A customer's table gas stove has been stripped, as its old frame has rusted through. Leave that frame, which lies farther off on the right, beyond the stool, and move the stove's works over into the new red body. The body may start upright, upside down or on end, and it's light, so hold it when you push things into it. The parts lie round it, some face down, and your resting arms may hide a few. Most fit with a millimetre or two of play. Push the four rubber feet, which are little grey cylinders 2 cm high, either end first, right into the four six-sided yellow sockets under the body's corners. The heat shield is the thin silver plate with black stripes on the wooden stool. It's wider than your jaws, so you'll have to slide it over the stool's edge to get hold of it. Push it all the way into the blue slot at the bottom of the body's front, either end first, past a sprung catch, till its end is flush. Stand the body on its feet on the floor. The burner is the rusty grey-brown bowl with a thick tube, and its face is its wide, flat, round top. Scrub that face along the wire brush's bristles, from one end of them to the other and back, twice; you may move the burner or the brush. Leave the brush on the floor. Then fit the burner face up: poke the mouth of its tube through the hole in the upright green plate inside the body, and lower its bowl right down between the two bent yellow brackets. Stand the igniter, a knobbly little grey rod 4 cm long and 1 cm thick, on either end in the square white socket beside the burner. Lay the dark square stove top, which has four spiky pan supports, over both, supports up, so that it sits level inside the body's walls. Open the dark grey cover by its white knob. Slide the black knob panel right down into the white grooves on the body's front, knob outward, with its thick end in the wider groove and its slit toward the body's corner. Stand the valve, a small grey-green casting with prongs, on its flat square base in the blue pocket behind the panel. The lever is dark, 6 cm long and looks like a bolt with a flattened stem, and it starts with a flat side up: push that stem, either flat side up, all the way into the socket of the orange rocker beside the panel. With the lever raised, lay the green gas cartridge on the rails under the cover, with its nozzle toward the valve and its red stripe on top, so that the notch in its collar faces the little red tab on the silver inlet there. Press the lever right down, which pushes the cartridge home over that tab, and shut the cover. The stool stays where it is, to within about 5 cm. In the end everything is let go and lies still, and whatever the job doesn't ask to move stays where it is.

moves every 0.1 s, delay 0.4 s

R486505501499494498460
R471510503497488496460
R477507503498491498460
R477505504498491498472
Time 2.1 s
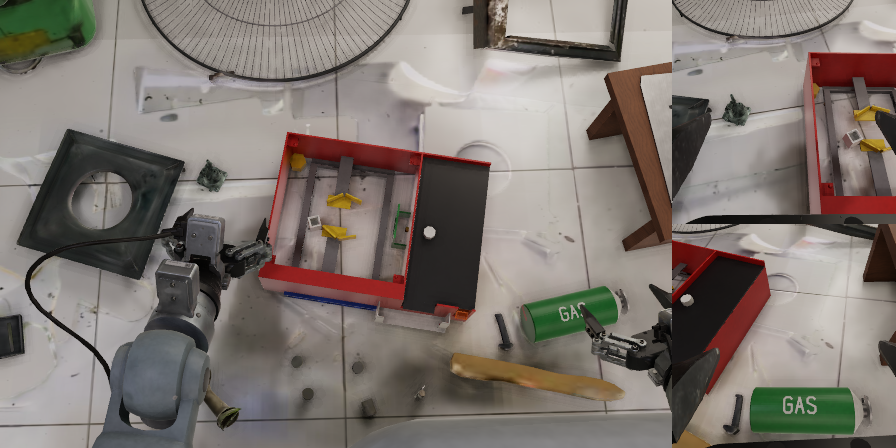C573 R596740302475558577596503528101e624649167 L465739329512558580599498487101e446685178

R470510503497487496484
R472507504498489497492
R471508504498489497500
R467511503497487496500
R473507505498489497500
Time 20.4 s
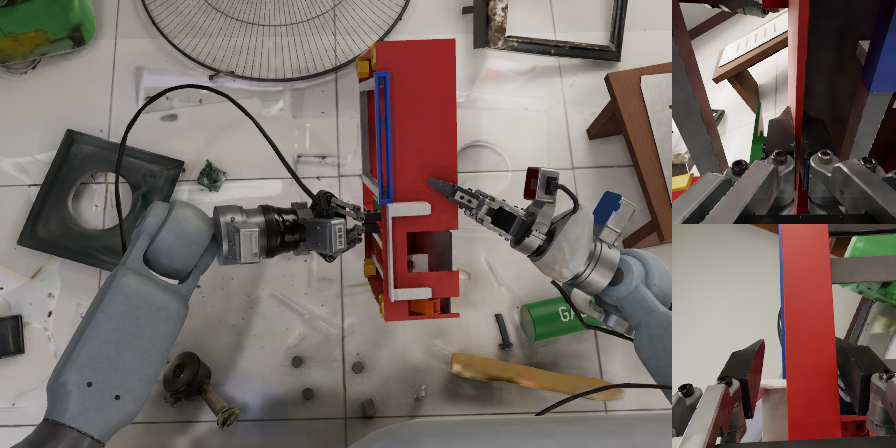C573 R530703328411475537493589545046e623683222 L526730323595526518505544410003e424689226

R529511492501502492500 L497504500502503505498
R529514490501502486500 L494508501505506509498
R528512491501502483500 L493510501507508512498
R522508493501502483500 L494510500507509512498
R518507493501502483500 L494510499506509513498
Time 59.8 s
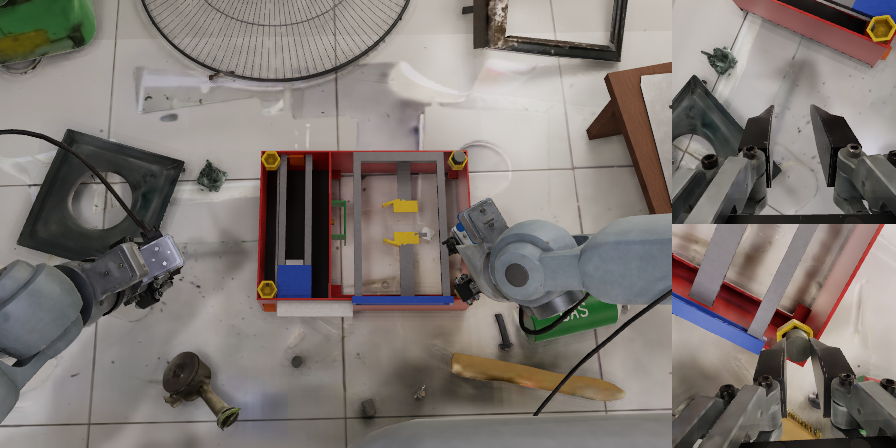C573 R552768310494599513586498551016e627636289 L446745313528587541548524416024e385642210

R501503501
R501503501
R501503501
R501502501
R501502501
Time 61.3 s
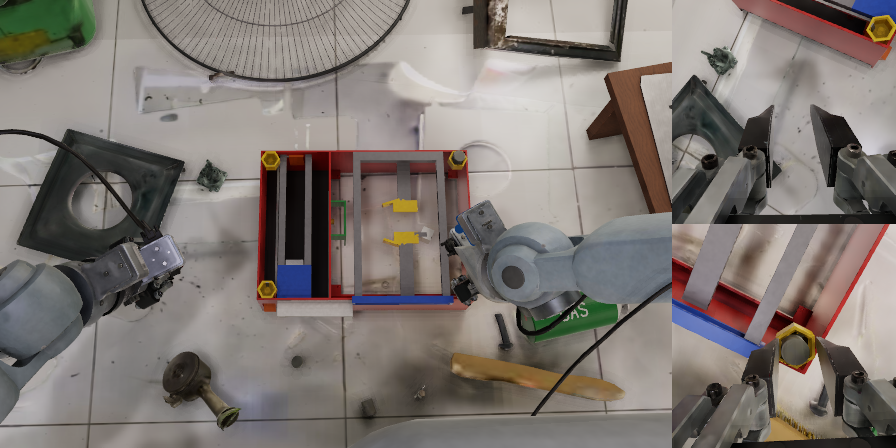C573 R552771310494599513587498550028e625636290 L446745313528587541548524416024e385642210

R500502498
R500502498
R500502498
R500502498
R500502498
R500502498
R500502498
R500502498
R500489496 L510509493498503502513
R500477495500499501500 L520518485496506503513
R498468496 L529521480494508503509
R498480498 L528521481494508503500
R496492499 L528520483494508503500
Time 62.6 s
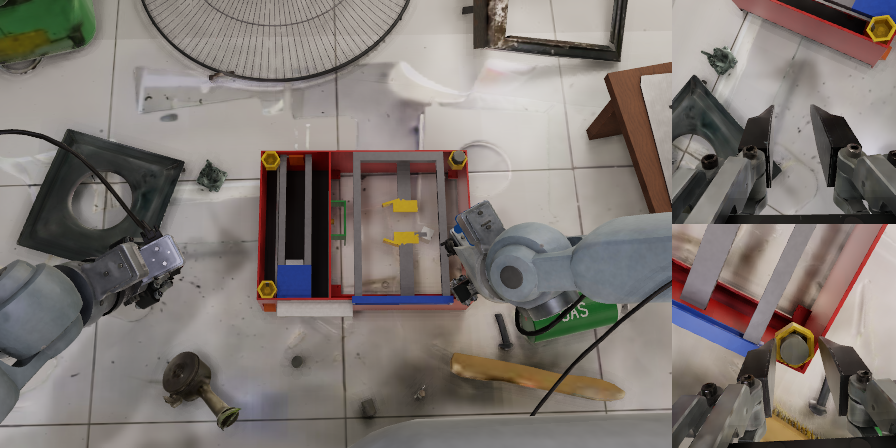C573 R552770310495599513587498550030e625636291 L446746313527587541547525416025e385643210

L527521481494508503500
L520515487496505502500
Re496494505 L519516486496505502500
Re495493506 L521519484495507504500
L527522480494508504500
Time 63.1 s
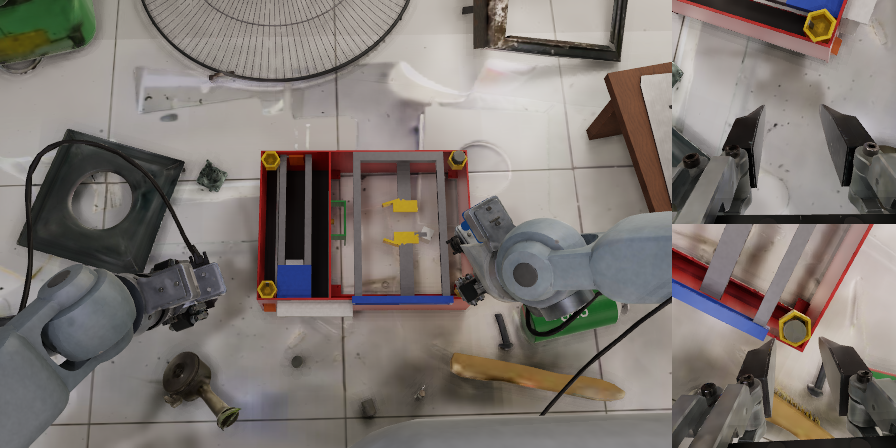C573 R552762308494599513586499551030e628631289 L458756303525592528534519408036e389653214

L521515487496505502500
L520515486495505502500
L520519484495507504500
L527521481494508503500
L519516486495505502500e520524500
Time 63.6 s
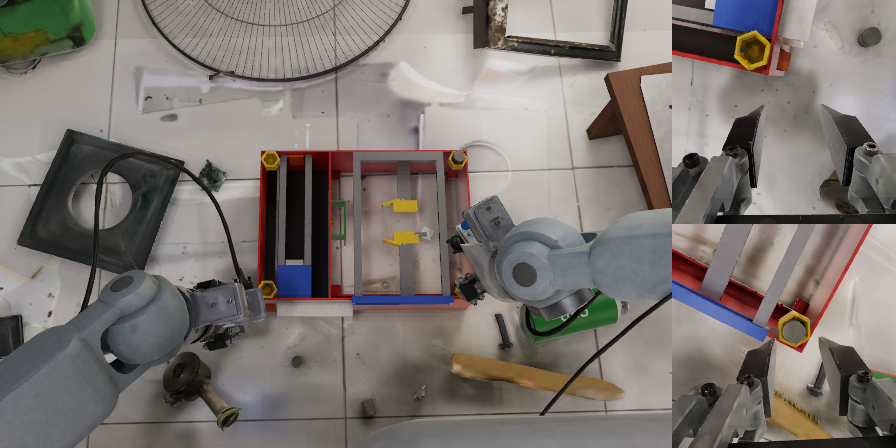C573 R552762309494599513586498551030e627629290 L468765296522596518522513403036e394662219

Re496495504 L516513490497504502500e521524494
Re496495505 L514512489497503502500
L515511488496503501500
L511510491497503501500
L508508494498503502500
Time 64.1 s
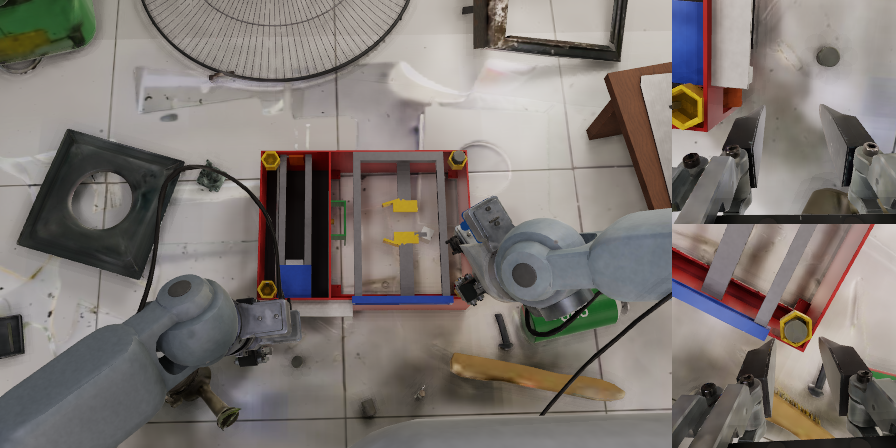C573 R552762308494599513586499551030e627629291 L477773289518598508511506401036e401671224

L507506495e514513494
L508505495498501500500e514512491
L507505494
L506504496499501501500
L506505496499502501500
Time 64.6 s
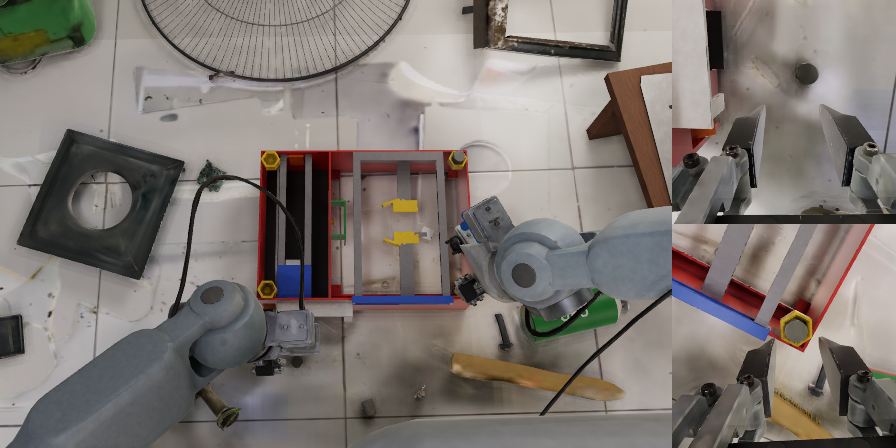C573 R552762308494599513586499551030e626628292 L482778285515599503505503400036e407677223

L506503496e514511490
Re497496503 L503502499e512509488
Re497496503 L503501498
hold
hold
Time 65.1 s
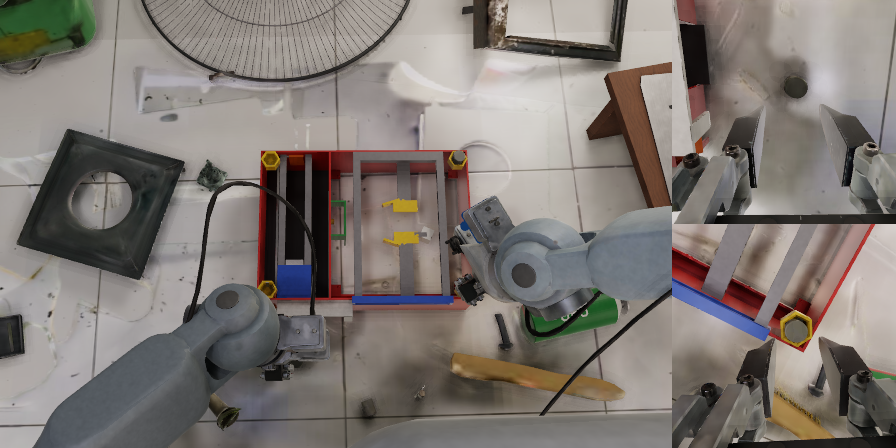C573 R552762308494599513586499551030e626628292 L484780283514599501503501400036e411681222

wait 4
L501509499
L502516499
L501518498
L501515498e518511487
L501512498e520512484
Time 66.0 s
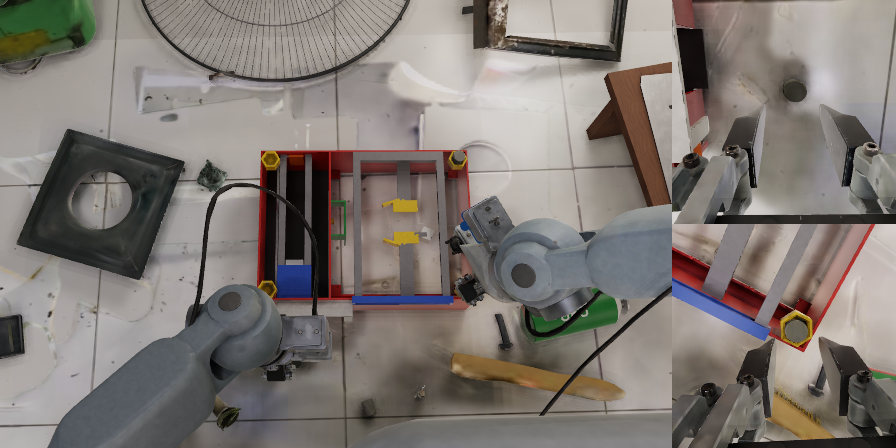C573 R552762308494599513586499551030e625627293 L485781282514599501503500400036e415683218

L501510497
L498509499
L500508501
L501507501e516508490
L501507501e519509487
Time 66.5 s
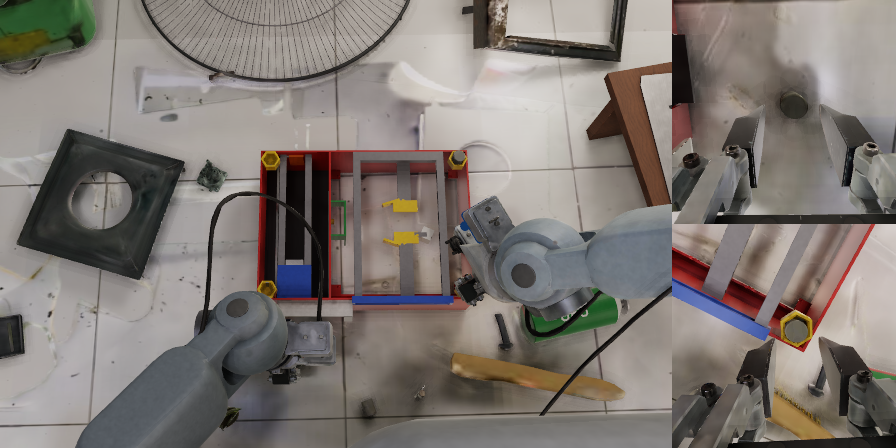C573 R552762308494599513586499551030e625627293 L486788282515599501503500400036e421687214

L501506498
L498503499499499500464
L499501500500500500464
L500500501500500500476
L500500501500500500485
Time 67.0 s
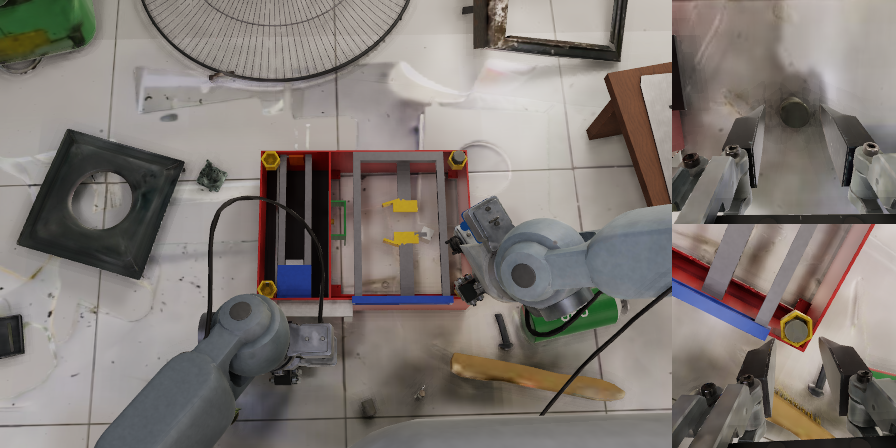C573 R552762308494599513586499551030e625627293 L487791282515599501503500400036e426689211

L500500501500500500485
L500499501500500500485
hold
hold
L500499502
L500499502
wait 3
L499481501
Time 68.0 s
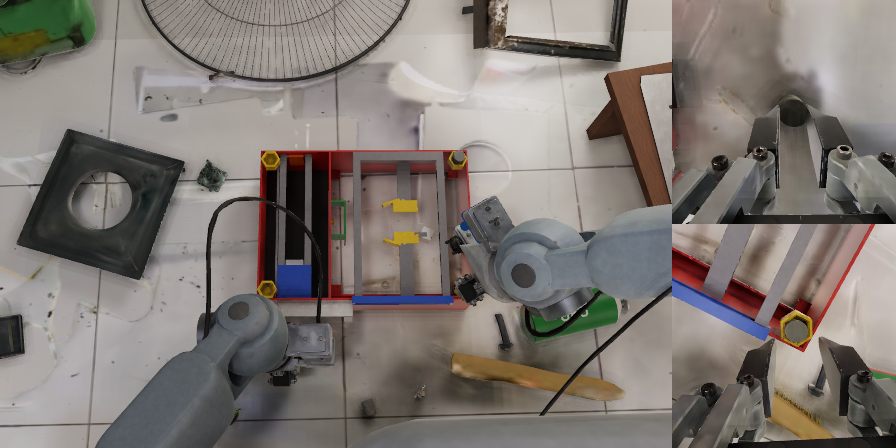C573 R552762308494599513586499551030e625627293 L486792281514599500503499400017e426689211

L497462502
L484457514
L471461522e483490503
L466471525e485491504
L470478522
L471482520
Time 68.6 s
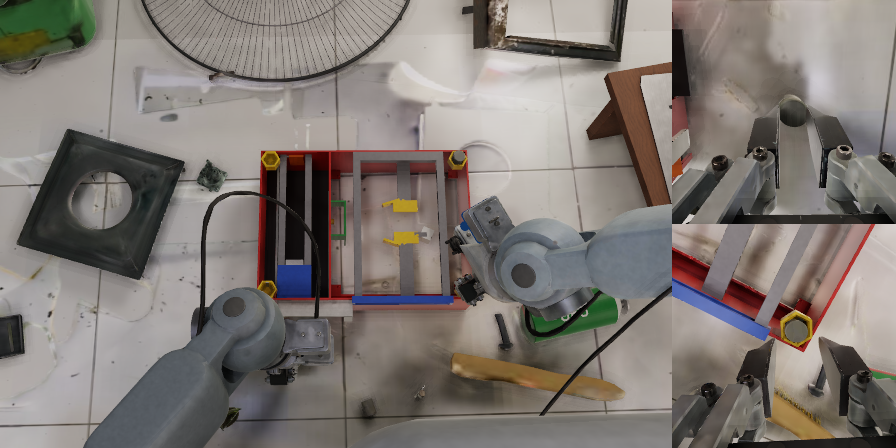C573 R552762308494599513586499551030e625627293 L485783281515599499503498400017e423688211

L481489514
L484489517
L484487521
L476484530e483488524
L482487533e486489530
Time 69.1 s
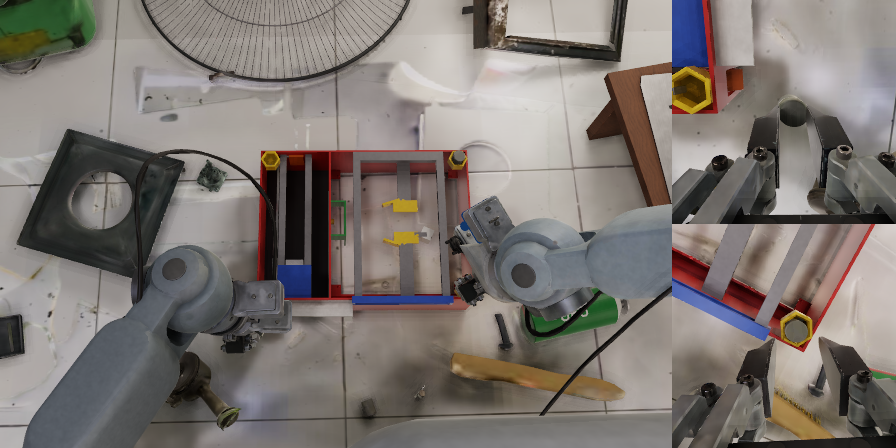C573 R552762308494599513586499551030e625627293 L471771291515599500503499400017e415683215

L487491536
L494492536
L500495536
L505497537500501500490e502495539
L507499537e501492541
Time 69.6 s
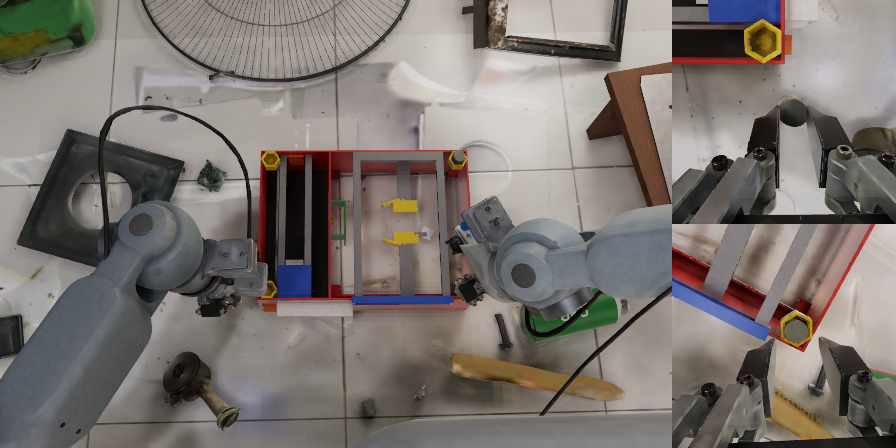C573 R552762308494599513586499551030e625627293 L464764303515599500503500400017e411680225

L500500524
L503500523
L508501528
L509499538e509492538
L503500523e499488527
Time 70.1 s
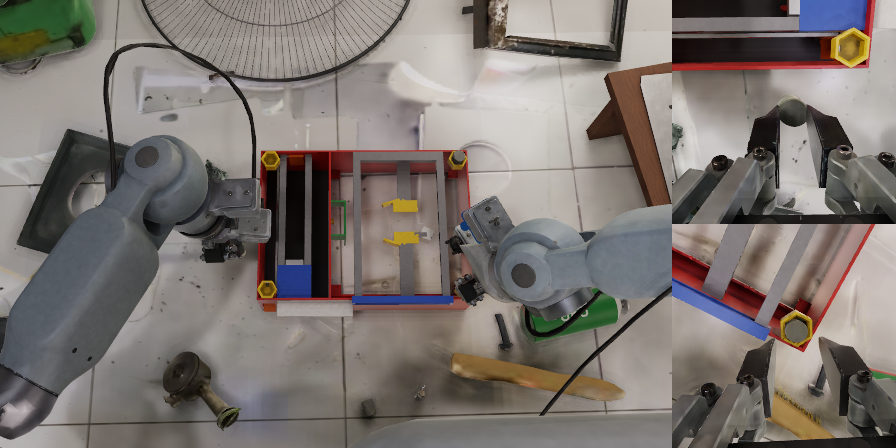C573 R552762308494599513586499551030e625627293 L465761320515599500502500400017e413679242

L501500524
L503501529
L509499537
L504500522e505490523
L503501522e504487524
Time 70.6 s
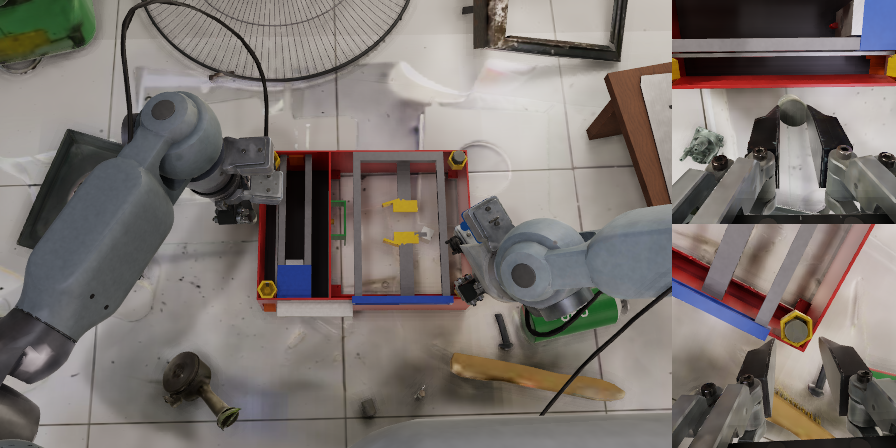C573 R552762308494599513586499551030e625627293 L468761333515599500502499400017e416677255

L501501528
L505499532
L505500523
L502505518e508490518
L502508515e506490516
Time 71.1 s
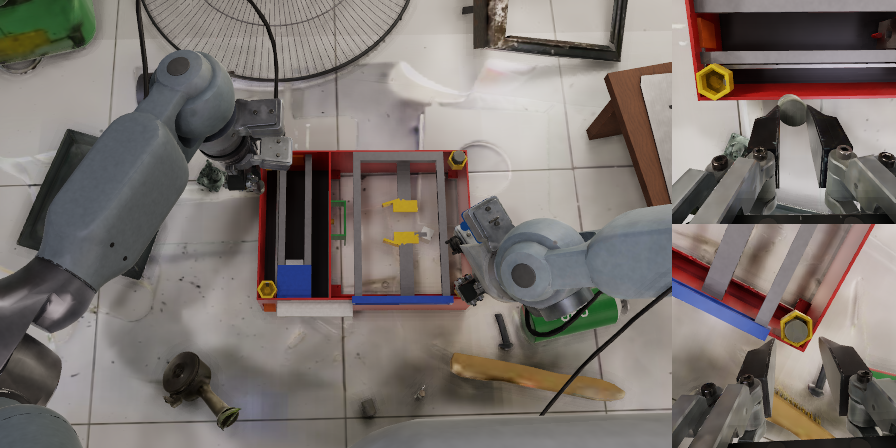C573 R552762308494599513586499551030e625627293 L472761347515599499502499400017e421673266

L500508513
L501507509
L501505508
L500505507
L501505507e503492509
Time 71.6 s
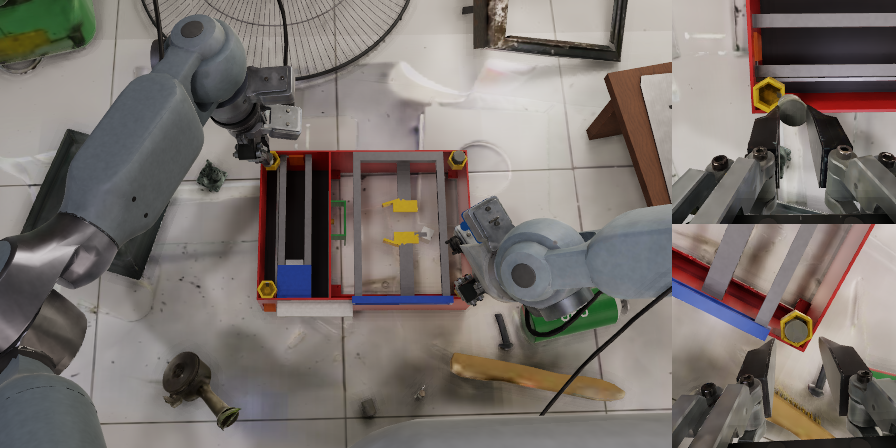C573 R552762308494599513586499551030e625627293 L474762357515599500502499400017e427670276

L502505507e502491510
L498504508
L498503505
L500502501
hold
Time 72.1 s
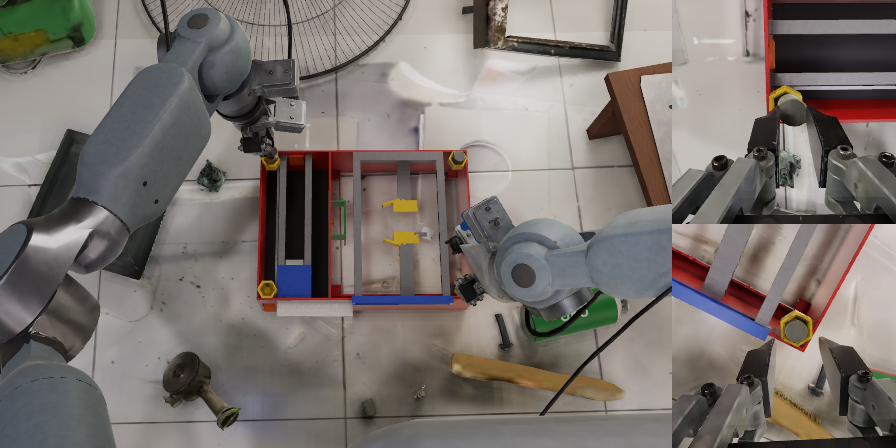C573 R552762308494599513586499551030e625627293 L476764360515599500502499400017e430668280

hold
L500503499
L498506498
L498508497500501499490
L497508497
L497508498
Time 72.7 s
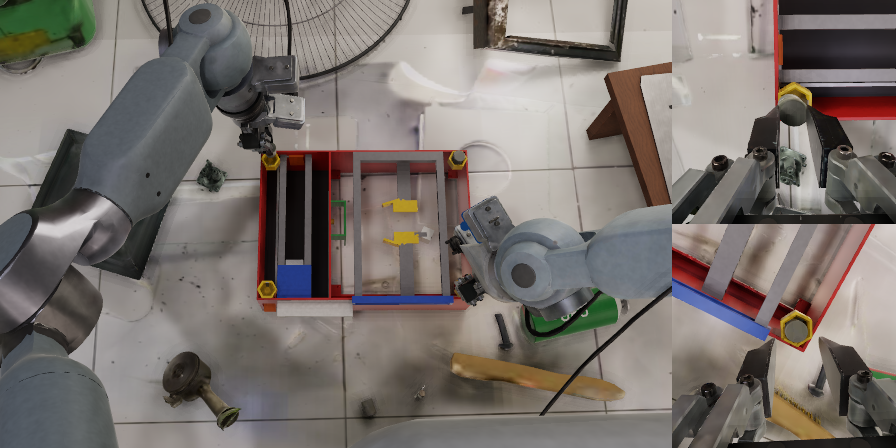C573 R552762308494599513586499551030e625627293 L475764362515599500502499400017e431667281

L498508499
L499508500e500497503
L501508500e501496504
L498506500
L498509499
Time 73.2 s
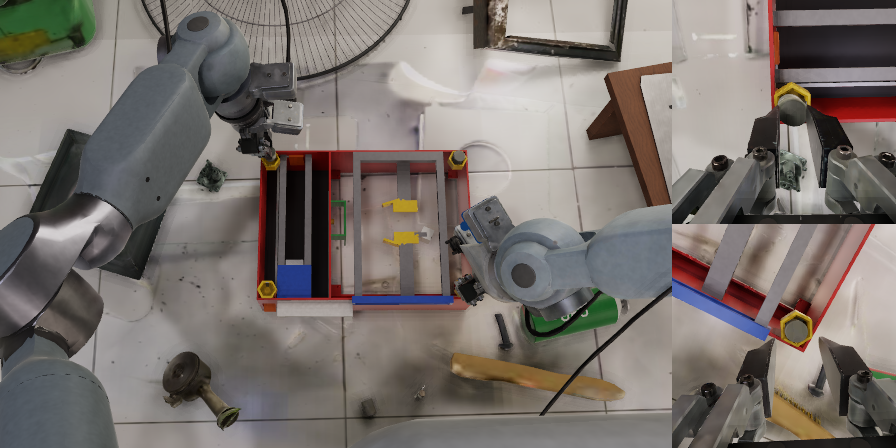C573 R552762308494599513586499551030e625627293 L474767361515599500501500400017e431668281

L498512499
L500500500500500500490
L500500500
hold
hold
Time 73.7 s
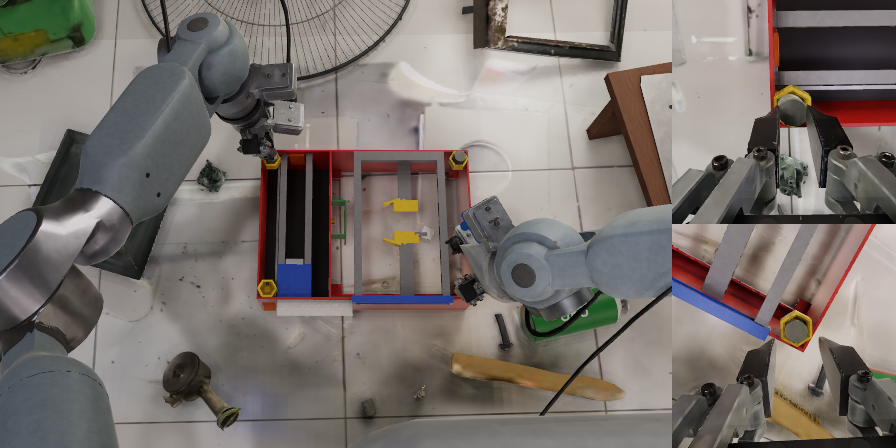C573 R552762308494599513586499551030e625627293 L475768362517599500501499400017e431667282

L501503500
L500506500
L500506500
L500509500
L499512499
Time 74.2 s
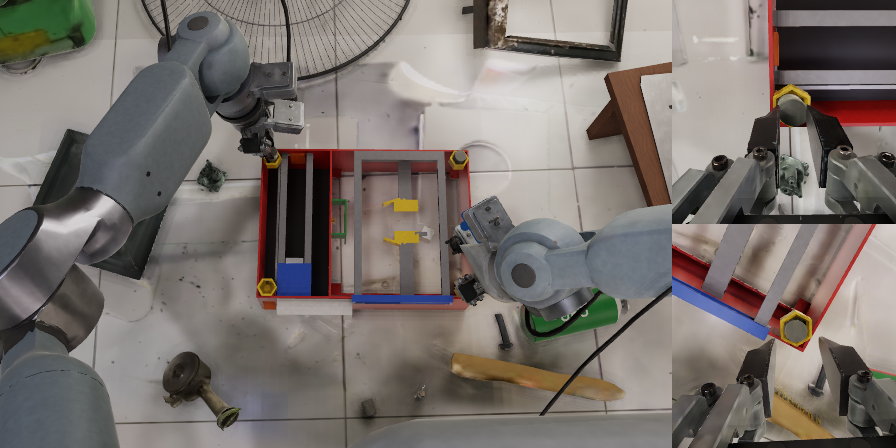C573 R552762308494599513586499551030e625627293 L475768362516599499501499400017e432667282

L500500500
L500500500
hold
hold
hold
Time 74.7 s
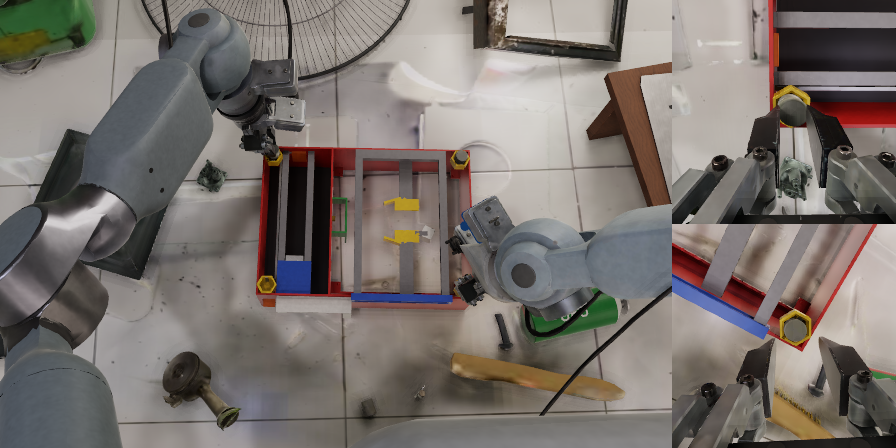C573 R552762308494599513586499551030e625627293 L476768363517599500501499400017e433666283

L499495500
L500489500
L499484501
L498482501
L499492501
L500501501
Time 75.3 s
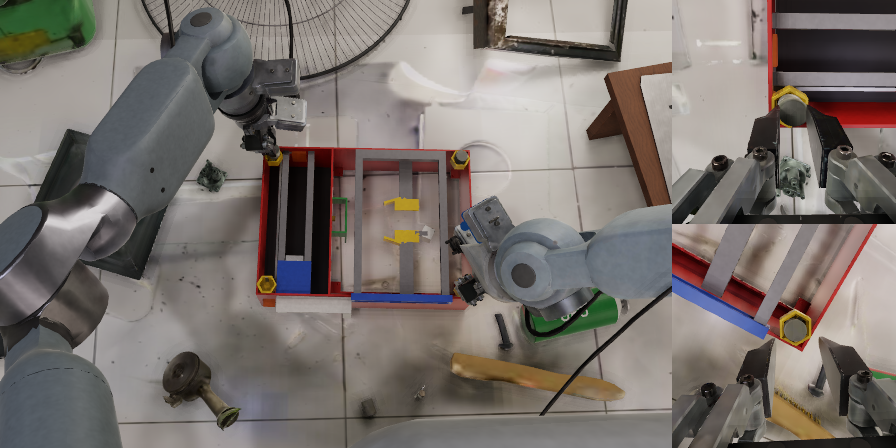C573 R552762308494599513586499551030e625627293 L476767363516599499501499400017e432666283

L500507500e499497502
L500507499e499496503
L497503500
L497500501
L498500501
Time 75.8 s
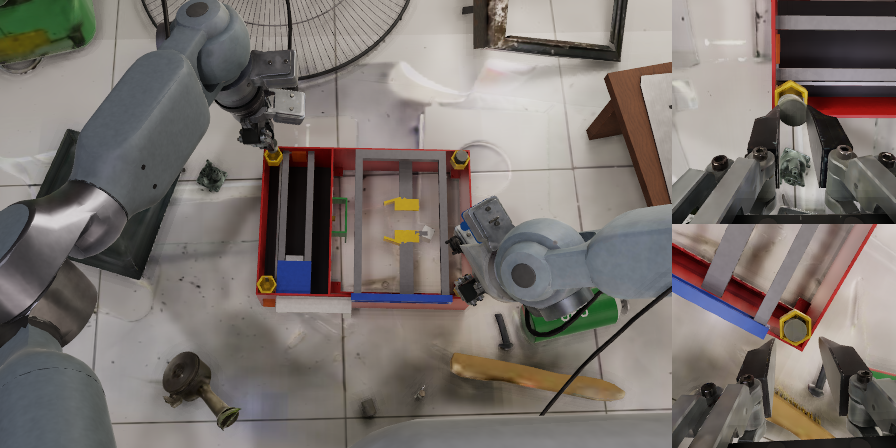C573 R552762308494599513586499551030e625627293 L476763363516599499501499400017e430665283

L498500501
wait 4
L498503500501501501490
L497505500
L497506499500501502490
L498507499
L501507500
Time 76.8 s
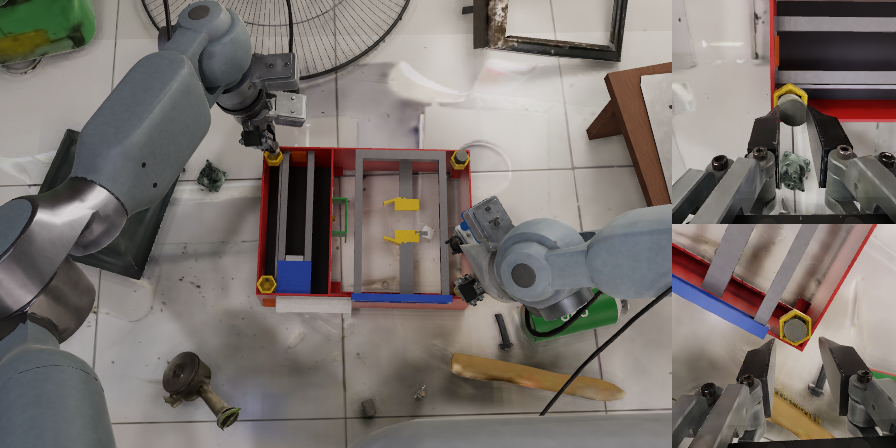C573 R552762308494599513586499551030e625627293 L476765363516599500501500400017e430664284

L502506500500501500490
L501506499
L502506499
L503507499
L503509498
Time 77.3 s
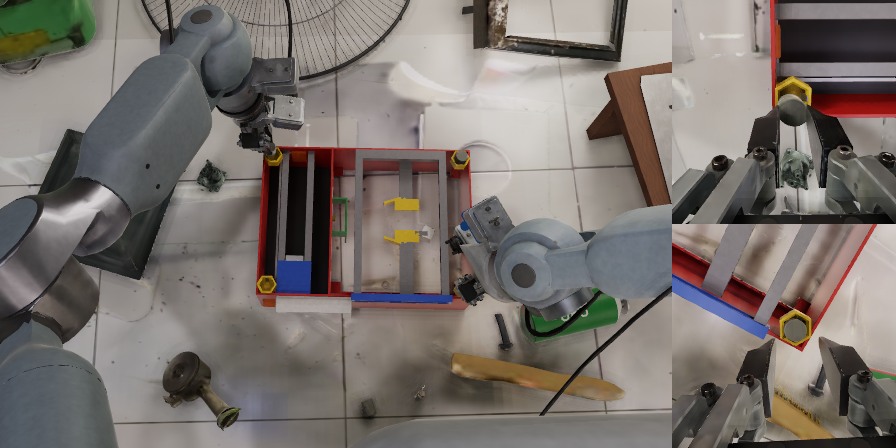C573 R552762308494599513586499551030e625627293 L474767363514599500500500400017e431664284

L502512498
L500500500
L500500500
hold
hold
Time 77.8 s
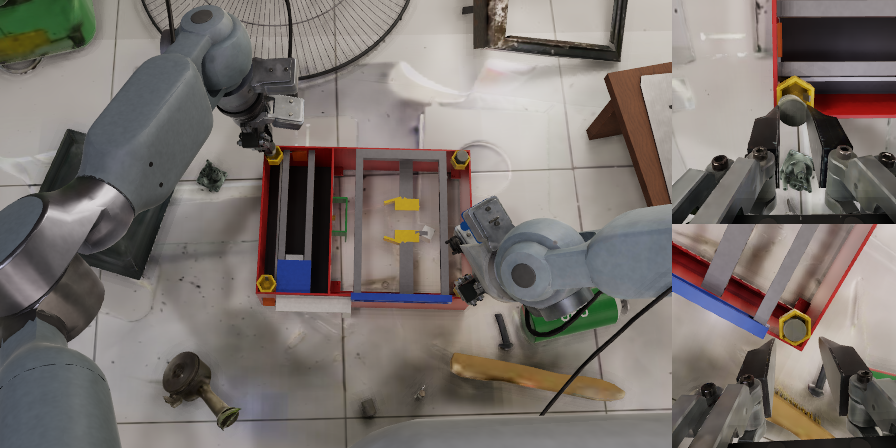C573 R552762308494599513586499551030e625627293 L475768364515599500499500400017e432664285

L500501498
L501501497
L501504497
L501507497
L500508497
L500510497
L500500500
